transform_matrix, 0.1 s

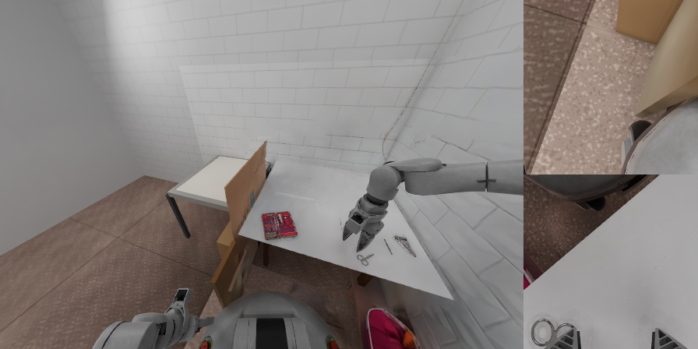R 393 -346 56, -1 -1 -100, 85 53 -2, 49. L 216 290 -192, 28 -3 -96, 0 -100 3, 119. Base. Camera 45 27 626, 84 0 -55, 0 -100 0
right matrix: -0.528 0.849 -0.010 0.393 0.849 0.528 -0.014 -0.346 -0.007 -0.016 -1.000 0.056; gripper: 0.049
left matrix: 0.959 0.000 0.282 0.216 0.009 -0.999 -0.031 0.290 0.282 0.033 -0.959 -0.192; gripper: 0.119
base: 0.000 0.000 0.000

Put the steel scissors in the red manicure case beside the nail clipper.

right matrix: -0.410 0.911 -0.031 0.364 0.912 0.410 -0.006 -0.384 0.007 -0.031 -1.000 0.044; gripper: 0.050
left matrix: 0.959 -0.001 0.282 0.216 0.008 -0.999 -0.031 0.291 0.282 0.032 -0.959 -0.192
